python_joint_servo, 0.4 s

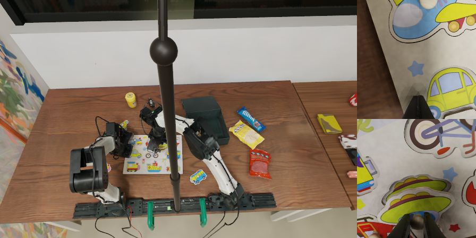R joints 45 131 106 -65 0 -111, 310 66 40, -1 0 -100, 40 92 0, 11. L joints 5 87 38 -27 11 21, 273 241 20, 26 -16 -95, -32 -95 8, 0. Camera -199 1 997, 56 -3 -82, -5 -100 0
right.servo_j([0.792, 2.291, 1.846, -1.128, -0.002, -1.943])
right.gripper.move(0.011)
left.servo_j([0.088, 1.523, 0.665, -0.465, 0.186, 0.367])
left.gripper.move(0.000)

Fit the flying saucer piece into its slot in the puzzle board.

right.servo_j([0.801, 2.297, 1.817, -1.094, -0.002, -1.926])
right.gripper.move(0.000)
left.servo_j([0.087, 1.533, 0.651, -0.476, 0.180, 0.368])
